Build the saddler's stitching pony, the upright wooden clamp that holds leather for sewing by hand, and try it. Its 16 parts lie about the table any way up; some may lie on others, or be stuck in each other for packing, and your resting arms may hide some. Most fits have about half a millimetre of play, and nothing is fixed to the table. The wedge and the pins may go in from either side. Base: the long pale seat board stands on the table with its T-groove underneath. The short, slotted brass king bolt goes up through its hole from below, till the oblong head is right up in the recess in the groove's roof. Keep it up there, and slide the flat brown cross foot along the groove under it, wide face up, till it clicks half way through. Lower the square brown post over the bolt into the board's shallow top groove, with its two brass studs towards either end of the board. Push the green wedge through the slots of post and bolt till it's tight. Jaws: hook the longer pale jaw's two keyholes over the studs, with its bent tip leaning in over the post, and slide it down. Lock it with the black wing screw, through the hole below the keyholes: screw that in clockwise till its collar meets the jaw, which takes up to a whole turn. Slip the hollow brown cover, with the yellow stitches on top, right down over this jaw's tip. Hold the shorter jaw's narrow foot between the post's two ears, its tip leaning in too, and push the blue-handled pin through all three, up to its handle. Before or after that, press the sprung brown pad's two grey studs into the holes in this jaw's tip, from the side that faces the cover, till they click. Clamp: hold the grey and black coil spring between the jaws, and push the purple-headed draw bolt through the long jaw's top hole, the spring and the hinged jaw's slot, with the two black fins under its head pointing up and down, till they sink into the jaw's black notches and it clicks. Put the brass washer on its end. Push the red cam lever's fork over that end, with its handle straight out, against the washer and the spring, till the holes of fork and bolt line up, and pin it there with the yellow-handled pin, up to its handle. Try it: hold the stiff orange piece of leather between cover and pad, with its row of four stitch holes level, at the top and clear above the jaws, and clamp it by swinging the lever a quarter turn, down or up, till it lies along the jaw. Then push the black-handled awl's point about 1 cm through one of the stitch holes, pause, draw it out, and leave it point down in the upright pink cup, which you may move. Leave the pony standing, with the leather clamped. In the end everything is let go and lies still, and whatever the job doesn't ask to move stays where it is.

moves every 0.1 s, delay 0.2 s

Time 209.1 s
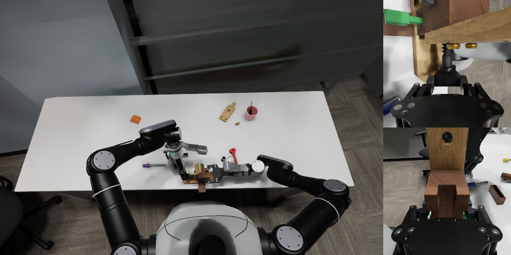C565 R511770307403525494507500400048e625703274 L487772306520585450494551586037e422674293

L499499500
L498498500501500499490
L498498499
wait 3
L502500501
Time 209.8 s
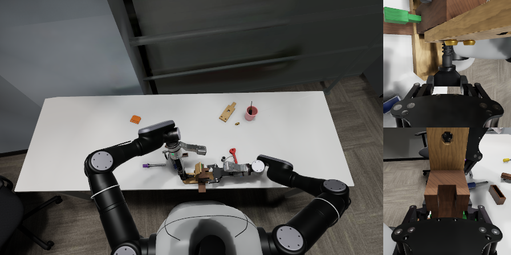C565 R511770307403525494507500400048e625703274 L486772305520585451495551586037e422674292

L502500501
L504500501
L505500500
L506500500
L505500500
L500500500
hold
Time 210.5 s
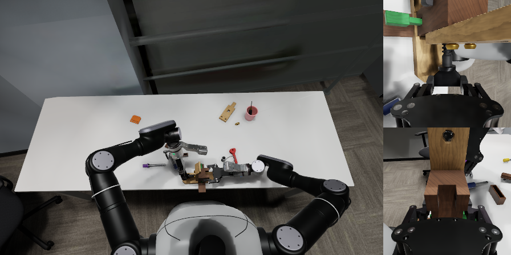C565 R511770307403525494507500400048e625703274 L487772305520585451494551586037e422674292

hold
hold
hold
L499501500500499501490
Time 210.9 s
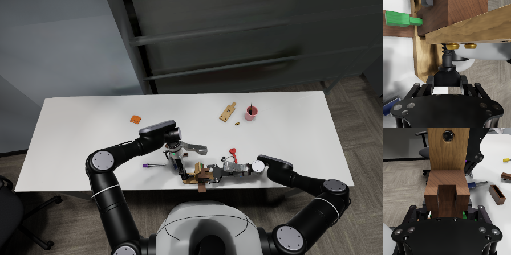C565 R511770307403525494507500400048e625703274 L487772306520585451494551586037e422674292

L498502500
L499502500
hold
hold
hold
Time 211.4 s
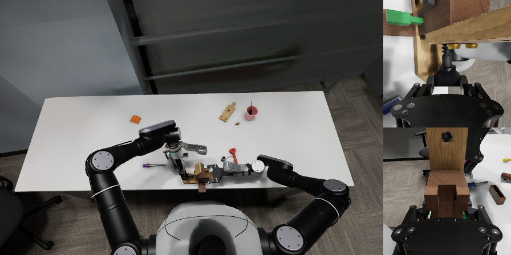C565 R511770307403525494507500400048e625703274 L487772306520585451493551586037e422675292

hold
L501501500
L502500500
L504500501
L505500501
L500500500
L500500500
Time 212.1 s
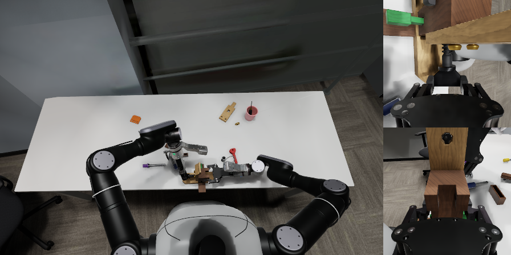C565 R511770307403525494507500400048e625703274 L487773306520585451493551586037e422675293

hold
hold
hold
L500499500
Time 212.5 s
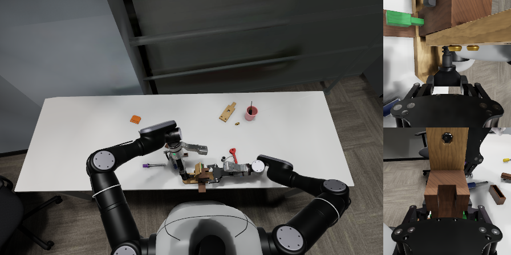C565 R511770307403525494507500400048e625703274 L487772306520586453493550587038e422674292

L500498501
L501498501505501500490
L502499501510501500490
L502498499502500500490
L502498499492500500490
L502500502489499500490
L502501502489499500490
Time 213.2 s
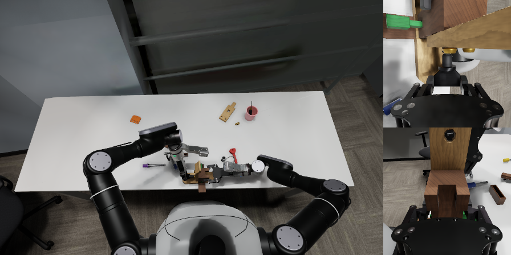C565 R511770307403525494507500400048e625703274 L488772305520585451494551586038e423675293

L501502502498500500490
L501503503508500501490
L502499500512500500490
L502498500512500500490
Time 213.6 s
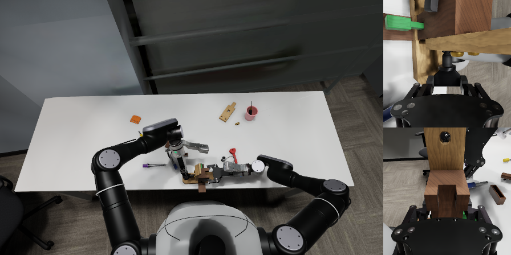C565 R511770307403525494507500400048e625703274 L489773306520585452493550586038e424675294

L501498500502500500490
L502498499492500500490
L502501502489500500490
L501501502488500500490
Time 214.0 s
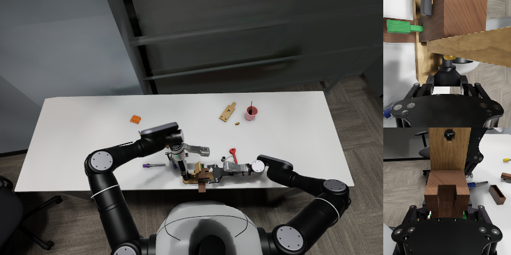C565 R511770307403525494507500400048e625703274 L490772305520586453494549587038e423675293

L502501502498500500490
L502502502509500500490
L503499500512500500490
L502498500512500500490
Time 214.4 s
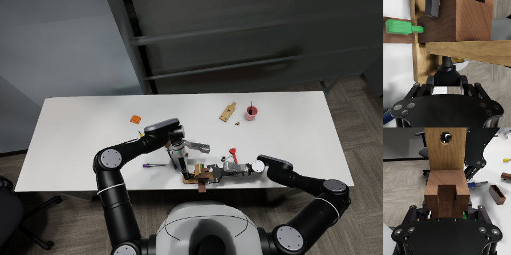C565 R511770307403525494507500400048e625703274 L490773306520584450494552585038e426676294

L502498500502500500490
L503498500492500499490
L503500501488500499490
L504500501488500499490
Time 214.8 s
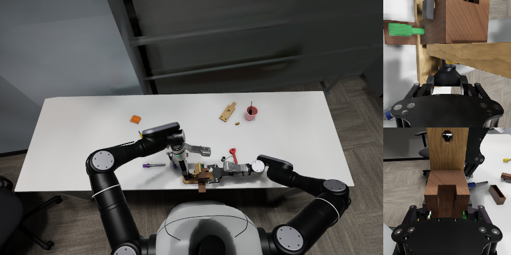C565 R511770307403525494507500400048e625703274 L490772306519586453493549587038e424675293

L505500501498500500490
L505500501508500500490
L500500500500500500490
L500500500500500500490
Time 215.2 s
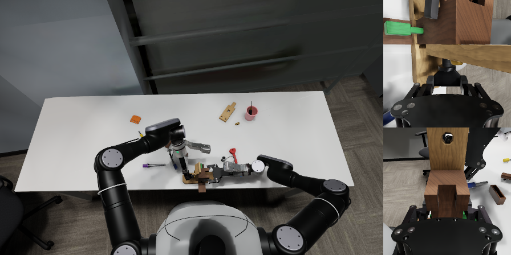C565 R511770307403525494507500400048e625703274 L491773306519584449493553584037e427676295

hold
hold
hold
hold
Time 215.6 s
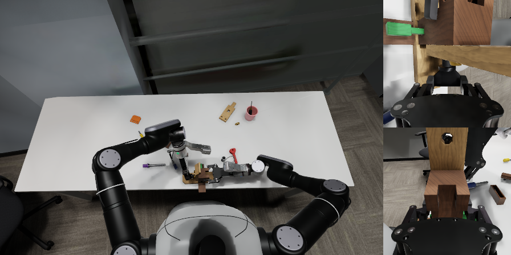C565 R511770307403525494507500400048e625703274 L491773306519584449493553585037e426675294

L500499501502500499490
L499497501503500498490
L499497501
L500498501
hold
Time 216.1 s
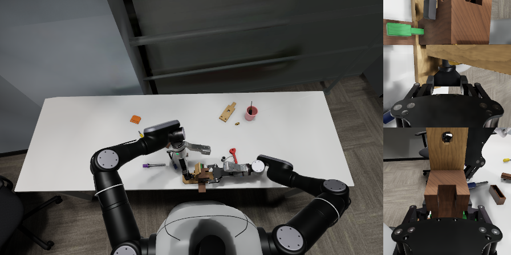C565 R511770307403525494507500400048e625703274 L490772306520585451494551586037e425675294

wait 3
L501499501505500500490
L502499501509500500490
L502499500502500499490
L502498500493500499490
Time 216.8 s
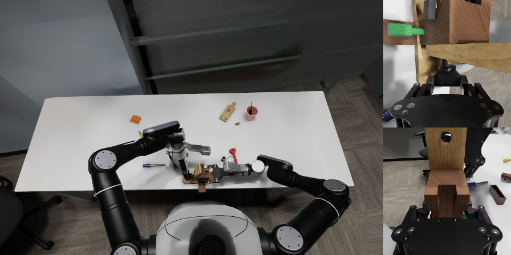C565 R511770307403525494507500400048e625703274 L491772306519588457493545589038e424675294

L503499500489500499490
L504500500488500499490
L504501500498500500490
L500500500500500500490
